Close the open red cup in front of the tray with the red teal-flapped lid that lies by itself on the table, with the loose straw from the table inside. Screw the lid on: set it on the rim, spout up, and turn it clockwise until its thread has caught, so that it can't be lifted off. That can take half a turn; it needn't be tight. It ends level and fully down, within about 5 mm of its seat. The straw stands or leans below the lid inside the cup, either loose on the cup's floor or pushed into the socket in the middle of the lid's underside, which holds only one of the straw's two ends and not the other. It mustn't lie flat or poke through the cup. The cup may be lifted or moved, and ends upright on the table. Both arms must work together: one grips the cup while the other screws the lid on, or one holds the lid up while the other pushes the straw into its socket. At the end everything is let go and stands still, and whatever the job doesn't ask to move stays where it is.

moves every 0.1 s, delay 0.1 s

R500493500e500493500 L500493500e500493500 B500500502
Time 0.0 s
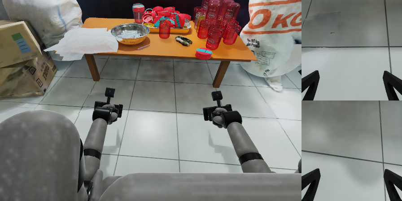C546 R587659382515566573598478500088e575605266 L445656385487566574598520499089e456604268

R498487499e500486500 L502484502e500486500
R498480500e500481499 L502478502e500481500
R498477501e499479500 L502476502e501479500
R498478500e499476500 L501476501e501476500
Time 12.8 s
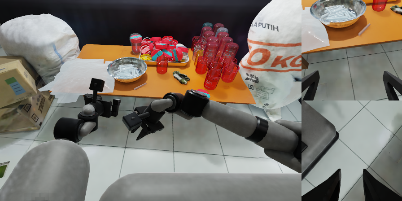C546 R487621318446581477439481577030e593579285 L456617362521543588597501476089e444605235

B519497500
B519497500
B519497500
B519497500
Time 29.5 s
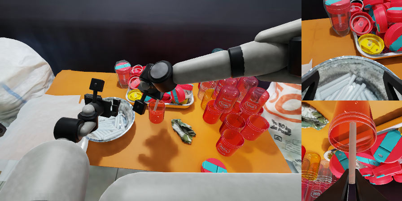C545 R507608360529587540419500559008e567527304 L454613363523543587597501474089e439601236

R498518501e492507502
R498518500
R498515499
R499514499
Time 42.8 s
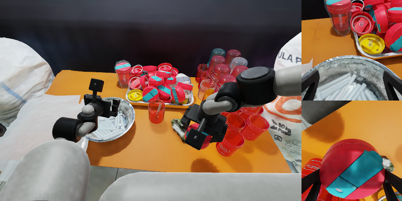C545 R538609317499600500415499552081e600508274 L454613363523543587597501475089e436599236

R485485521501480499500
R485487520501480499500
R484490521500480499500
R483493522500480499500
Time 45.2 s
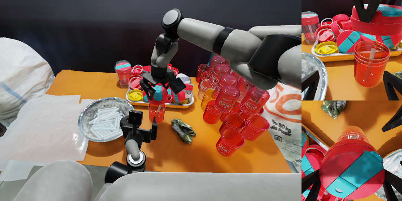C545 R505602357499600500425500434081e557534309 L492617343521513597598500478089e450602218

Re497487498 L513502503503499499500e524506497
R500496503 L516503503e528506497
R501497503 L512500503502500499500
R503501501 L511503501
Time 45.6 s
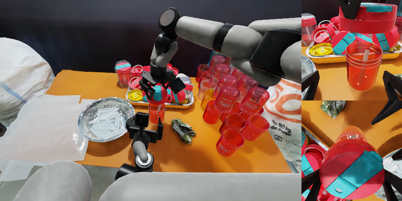C545 R504602357499600500426500433081e556531308 L496618344520509598598500480089e457604218

L509503501502500500500
Re496487498 L508500501e518502497
Re495485497 L507499502e519502496
R500496502 L507500501501500499500
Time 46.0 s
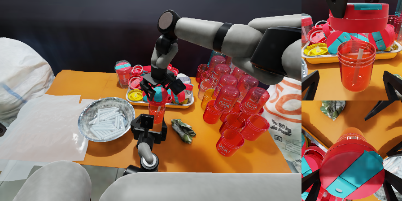C545 R505603357499600499425499433081e556530308 L500620344520507598598501480089e460605218

R498497501 L508502500
L505502500
L502499500
Le506499497
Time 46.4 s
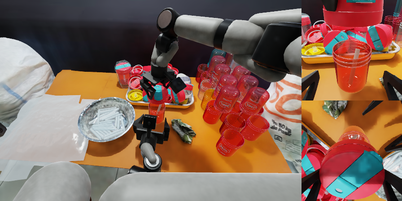C545 R505602357500600500425500433081e556528308 L502621344520507598598500480089e464606218

Le505499497
hold
hold
hold
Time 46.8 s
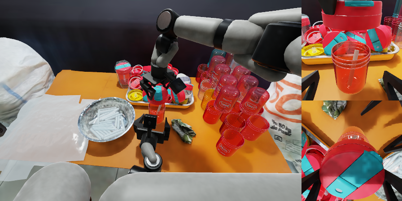C545 R505602357500600500425500433081e555528308 L502620345520506598598500480089e465606217

hold
hold
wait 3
L502507512
L504514523
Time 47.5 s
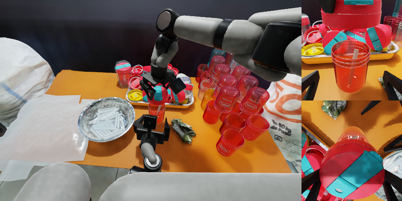C545 R505602357499600500425500433081e555528308 L502621345520506598598500480089e466606218

L504512523501500501500
L502503520e516504515
L502506517e519503512
Re499499500 L501506510e505501510
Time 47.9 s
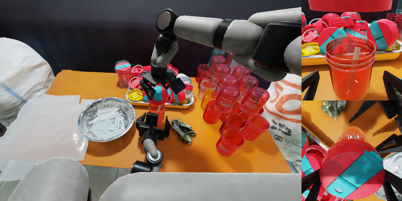C545 R505602357499600500425500433081e555528308 L504627352520506598598501480089e470608224

L502503509
L501500509
L500504508
L500503508
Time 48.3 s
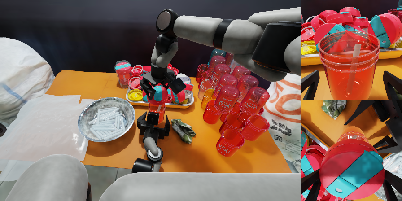C545 R505602357500600500425500433081e555528308 L505629355521506598598502479089e471609227

L500502509
L499502509
L499502508
L499502508
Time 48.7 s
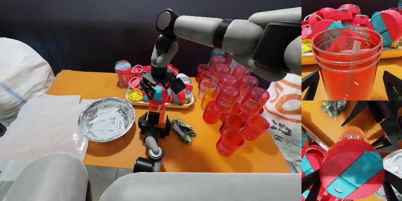C545 R505602357500600500425500433081e555528308 L505632357521506598598502479089e472609230

Re499499500 L499499506e498500507
L499499505
L498498504
L499499502
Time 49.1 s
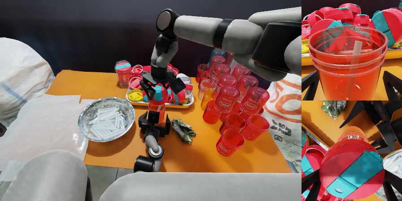C545 R505602357499600500425500433081e555528308 L505632358521506598598502479089e472609231

L498498502
L498498502
L498498502
L498498502
hold
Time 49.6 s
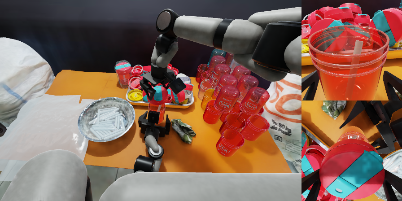C545 R505602357499600500425500433081e555528308 L505632359520506598598501480089e472609232

hold
hold
hold
R500499500500500500490 L500499500500500500492
L500499500500500500492
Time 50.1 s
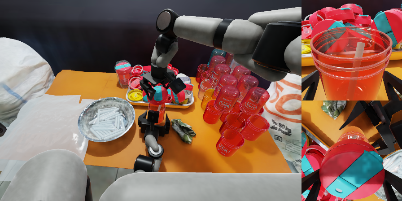C545 R505602357499600500425500433081e555528308 L505632359520505598598501480088e472609232

L500499500500500500485
L500499500500500500485
L500499500500500500485
L500499500500500500485
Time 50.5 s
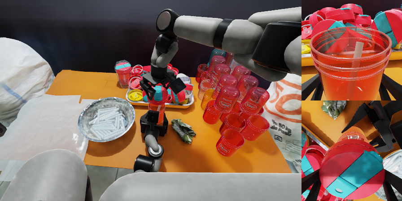C545 R505602357499600500425500433081e555528308 L505632359520505598598501480071e472609232

L500499500500500500492
L500499500500500500492
R501507500 L500499500500500500492
R501514500
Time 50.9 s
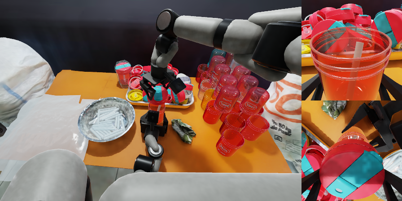C545 R505602358500600501425500433081e555528308 L505632359520505598598501480071e472609232

R500516499
R498510497e495497499
R497506499499501501490e493492498
R499503502
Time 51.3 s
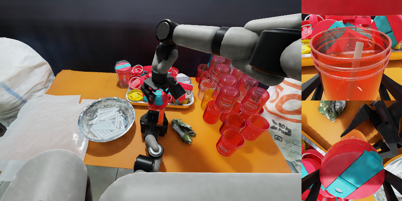C545 R506608357500600499425499434081e555530308 L505632359520505598598501480071e472609232

R500504502
R500506500
R499507499
R499508498e494496499
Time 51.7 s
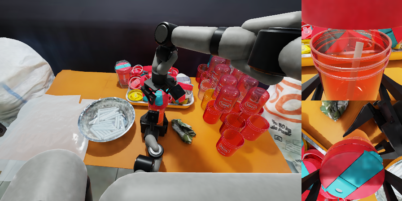C545 R506610358501600500425501434081e554529308 L505632359520505598598501480071e472609232

R499505499e493493498
hold
R499497502
hold
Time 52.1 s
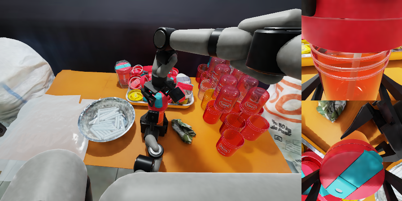C545 R506612357500600500425500434081e552529307 L505632359520505598598501480071e472609232

hold
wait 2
R499503499500500499505
R499507498
R499509498
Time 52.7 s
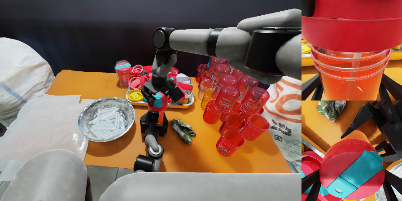C545 R506612358500600500425500434081e552529307 L505632359520505598598501480071e472609232

R501510499
R501508500
R502507501e495497499
R502508501e494497499
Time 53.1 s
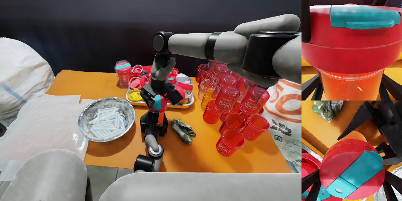C545 R505616357500600500425500434081e551530307 L505632359520505598598501480071e472609232

R502506500
hold
R502501500
R502500501
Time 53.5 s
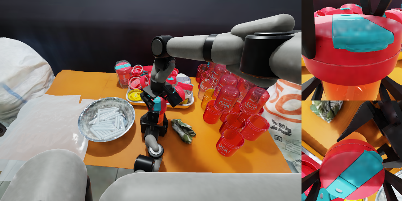C545 R505617357500600500425500434081e550530307 L505632359520505598598501480071e472609232

R502500501
R502500501
R502500501
R502500501
R502500501
R502500501
R502500501
hold
R501499500500508500500
R501498500500517500500
R501498501500526500500
R501498501500532500500
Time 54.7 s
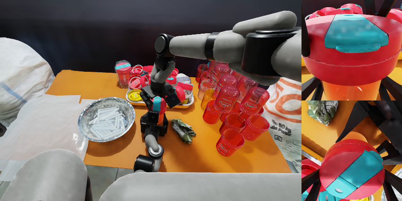C545 R505618357500600500415500447081e550529307 L505632359520505598598501480071e472609232

R501498501500534500500
R502498501501534500500
R501498501500534500500
R501498501500534500500
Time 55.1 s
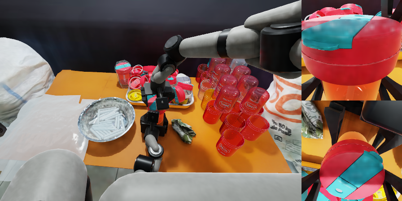C545 R505618357500600500400500491081e555525305 L505632359520505598598501480071e472609232

R501498501500534500500
R501498500500534500500
R501498500500534501500
R501498500500534501500
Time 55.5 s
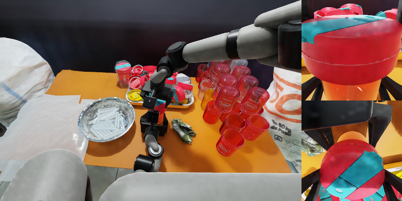C545 R504618357500600500408500539081e560522304 L505632359520505598598501480071e472609232

R501496500500521500500 L500500500
R501495500500507500500e506500500
R500494499e506500500 L501501500
R502493500 L500502499
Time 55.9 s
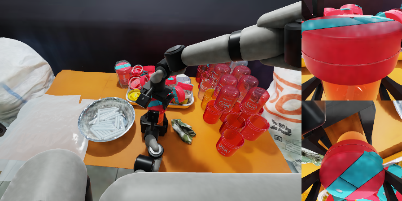C545 R505617357500600501420500559081e562521304 L505632359520505598598501480071e472609232

R501495499 L500503499
R501495499 L499502500
R500495500 L499502500
R500495500 L499502500
R500495499 L499502500
R501496500 L499502500
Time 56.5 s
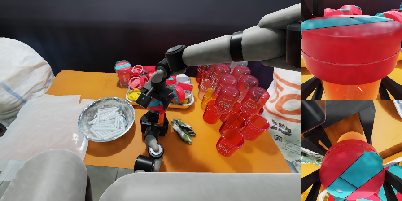C545 R505617357500600501420500560081e563522304 L505632359520504598598501480071e472609232

R501496501 L499503500
R501497500 L499503500
R500498500 L499503500
L499504499
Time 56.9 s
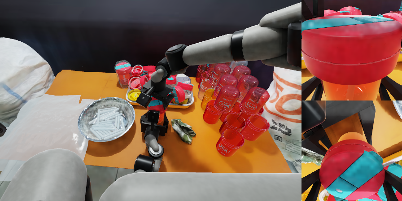C545 R505617357500600501420500560081e563521303 L505631359520503598598501480071e472609233

L499504499
L499504499
L498504499
R500498500499500500514 L498504499498500500520
R500498500499500500509 L498504499498500500520
R499491500500499501507 L497500489499500500514e501498487
R496486498 L498494478e502496476
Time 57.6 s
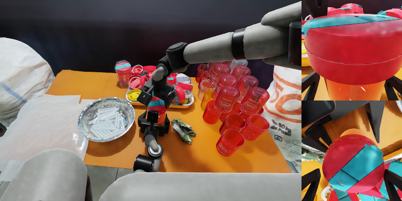C545 R506615358501600500420501561088e563520303 L504632359519505598598501480089e472609231

R496466499 L495483463
R497451499 L493474455
R497464500 L497481469
R499487501 L502496487
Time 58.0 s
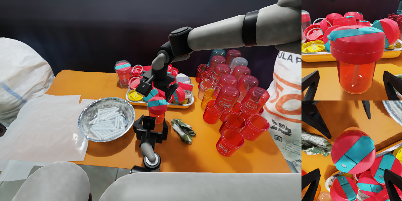C545 R505602358500600500420500560088e565514301 L501626347519505598598500481089e470607219

R499504496 L503499498
R499505495 L503496500
R498503496 L503496500
R498503497 L502497500
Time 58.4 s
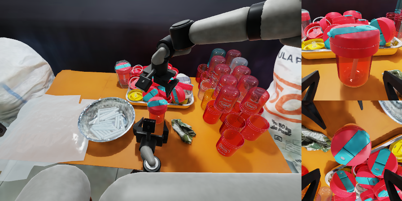C545 R505600358500600501420500560088e565512300 L501626345520506598598500480089e469606216

R498503497 L500498500
R499501498 L500498500
L500497500
R498499500 L500497501
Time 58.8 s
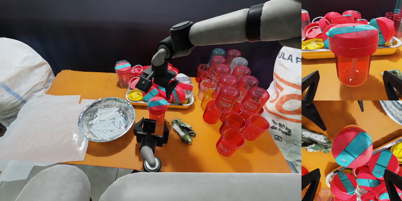C545 R506601358500600500420500560088e565513300 L502626344520506598598500480089e469606216

L500498500
hold
hold
hold
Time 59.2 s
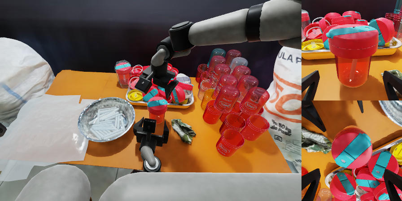C545 R505601358500600500420500560088e565513300 L502626344520506598598500480089e469606216

hold
hold
hold
hold
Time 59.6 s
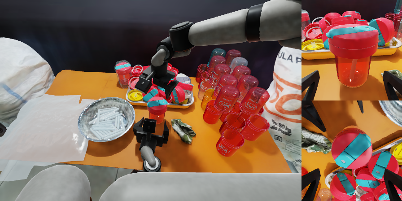C545 R505601357500600500420500560088e565513301 L502626344520506598598500480089e469606216

hold
hold
hold
hold
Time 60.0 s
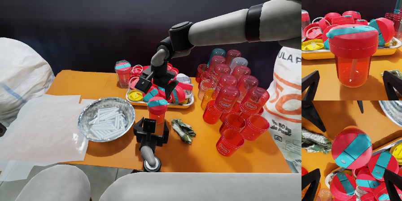C545 R505601357500600500420500560088e565513301 L502626344520506598598500480089e469606216

hold
hold
hold
hold
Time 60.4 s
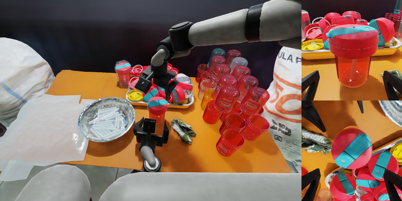C545 R505601357500600500420500560088e565513301 L502626344520506598598500480089e469606216

done
